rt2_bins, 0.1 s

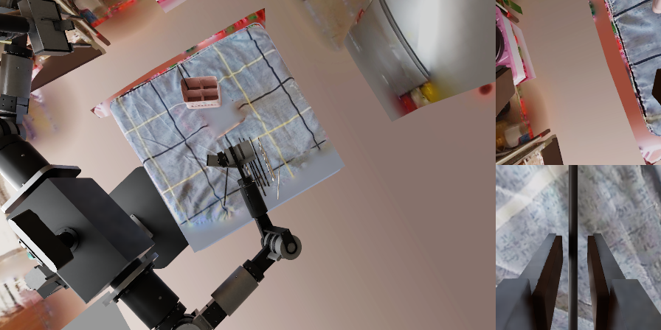R 459 -123 17, 0 0 -100, 66 -75 0, 13. L 431 459 416, 49 -6 -87, -52 -82 -24, 74. Camera 483 -229 1387, 2 3 -100, 71 -70 0

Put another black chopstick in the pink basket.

0 128 128 127 128 128 128 211 128 128 128 128 128 128 0
